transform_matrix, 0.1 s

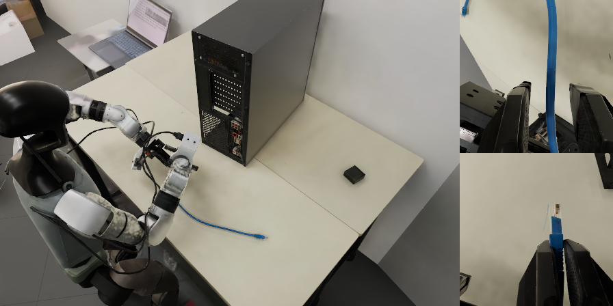R 355 9 88, 58 69 -43, 53 -72 -44, 6. L 299 -10 69, 23 -77 -60, 21 64 -74, 23. Camera -51 -612 905, 46 46 -75, 71 -71 0
right matrix: 0.618 0.530 0.581 0.355 -0.026 -0.725 0.688 0.009 0.786 -0.441 -0.434 0.088; gripper: 0.006
left matrix: -0.949 0.211 0.233 0.299 -0.046 0.640 -0.767 -0.010 -0.311 -0.739 -0.598 0.069; gripper: 0.023

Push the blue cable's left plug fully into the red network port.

right matrix: 0.619 0.528 0.581 0.355 -0.027 -0.726 0.688 0.009 0.785 -0.442 -0.435 0.088; gripper: 0.000
left matrix: -0.950 0.209 0.233 0.297 -0.049 0.638 -0.769 -0.006 -0.309 -0.741 -0.596 0.073; gripper: 0.024
